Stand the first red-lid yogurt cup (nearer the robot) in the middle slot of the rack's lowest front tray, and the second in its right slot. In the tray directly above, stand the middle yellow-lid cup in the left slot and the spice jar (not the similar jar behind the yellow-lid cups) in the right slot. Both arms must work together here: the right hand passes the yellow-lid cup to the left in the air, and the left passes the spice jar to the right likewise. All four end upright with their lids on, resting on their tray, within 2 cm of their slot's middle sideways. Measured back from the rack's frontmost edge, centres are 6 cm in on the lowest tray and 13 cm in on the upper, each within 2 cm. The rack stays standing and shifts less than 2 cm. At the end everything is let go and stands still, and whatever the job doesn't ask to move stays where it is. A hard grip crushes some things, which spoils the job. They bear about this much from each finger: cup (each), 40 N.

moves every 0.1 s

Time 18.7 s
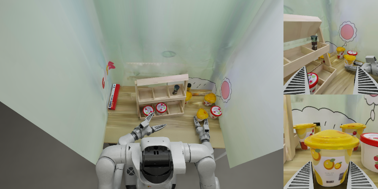C558 R618849408505525597600500495088e576779267 L523790377575527561563500422118e434767243

R500501501500499500494
R500500500500500500494
R500499500500500500494
R500499500500500500494
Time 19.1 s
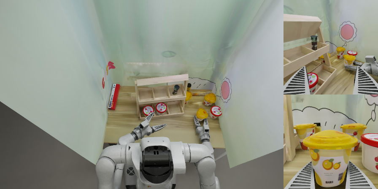C558 R617849408505524597600500495081e576779267 L523790377575527561563500422118e434767243

R500501499500500500494
R500501499500500500495
R499493493500500500495
R498485487500499500505
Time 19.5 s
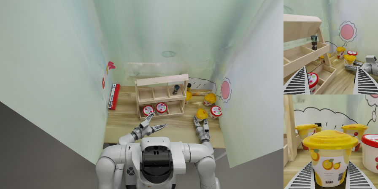C558 R616847407504524597600500496081e577778265 L523790377575527561563500422118e434767243

R487474481500493500500
R476467477500488500500
R460464477499481500500
R450464478499476500500
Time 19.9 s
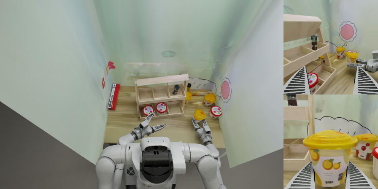C558 R604834399484524596599501516081e583770254 L523790377575527561563500422118e434767243

R443466484500473500500
R441470490500473499500
R440471495500474499500
R439472498500475500500
